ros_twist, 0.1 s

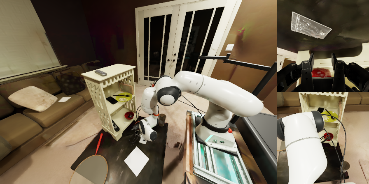R 556 26 100, 62 -40 -68, 52 86 -3, 42. Camera 255 553 967, 40 -76 -51, -90 -44 -4

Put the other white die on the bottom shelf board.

twist: {linear: {x: -0.068, y: 0.000, z: -0.038}, angular: {x: 0.01, y: 0.01, z: -0.05}}
gripper: {position: 0.042}
